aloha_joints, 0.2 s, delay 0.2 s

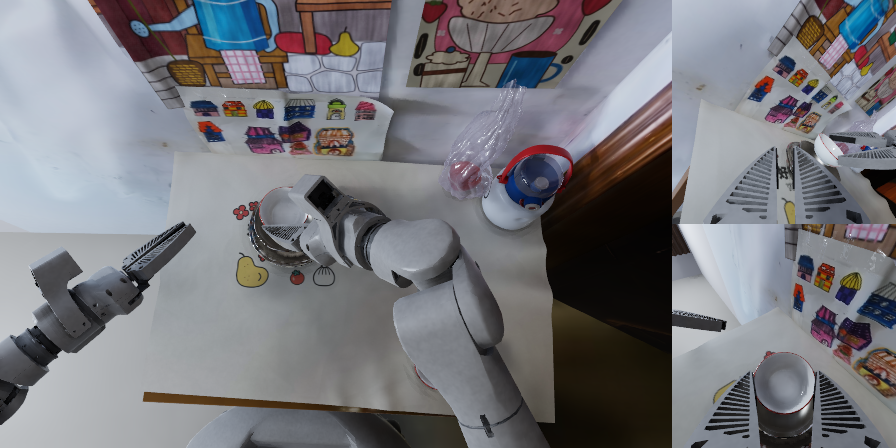R joints -18 -19 -30 -89 1 -55 45, 651 19 116, 41 59 -70, 82 -57 0, 80. L joints 52 8 -20 -92 -24 44 -44, 610 196 99, 77 -58 -27, -31 -71 63, 20. Base. Camera 413 -87 769, 31 3 -95, 5 -100 -2
[0.911, 0.139, -0.352, -1.609, -0.412, 0.768, -0.775, 0.17, -0.319, -0.333, -0.524, -1.552, 0.012, -0.953, 0.791, 0.67, 0.000, 0.000, 0.000]

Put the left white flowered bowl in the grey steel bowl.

[0.911, 0.139, -0.352, -1.609, -0.412, 0.768, -0.775, 0.18, -0.343, -0.314, -0.532, -1.444, 0.010, -0.835, 0.769, 0.32, 0.000, 0.000, 0.000]
